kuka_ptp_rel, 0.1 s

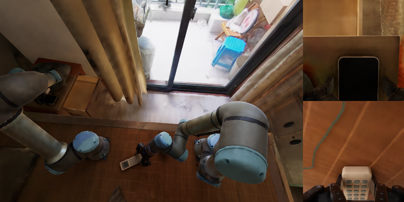R joints 157 -79 151 -184 -69 -43, -61 86 375, -21 46 -86, -91 -41 0, 50. L joints 127 -68 112 -135 -90 -43, 353 791 375, 0 0 -100, -99 16 0, 88. Camera -163 21 1349, 47 -1 -88, 1 -100 2

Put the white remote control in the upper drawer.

R: PTP_REL {A1 -0.01, A2 0.05, A3 0.07, A4 -0.20, A5 0.00, A6 -0.01}
R: GRIP(9.8)
L: PTP_REL {A1 -0.04, A2 -0.03, A3 0.08, A4 -0.04, A5 0.00, A6 -0.03}
